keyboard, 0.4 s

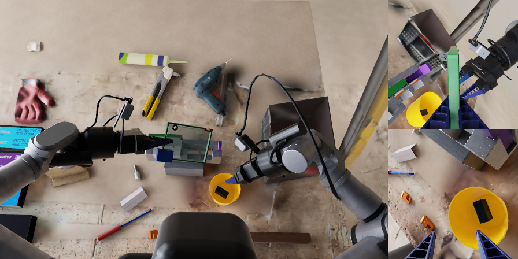R 105 992 283, -60 80 3, 68 50 53, 46. L -84 858 357, 95 25 19, 32 -77 -56, 10. Camera 1173, -1 91 41, 100 1 0

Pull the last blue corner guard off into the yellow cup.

R> a5 r74 w21 k11 e19 j20 x1 L> d49 r21 w41 k19 q19 l11 x10
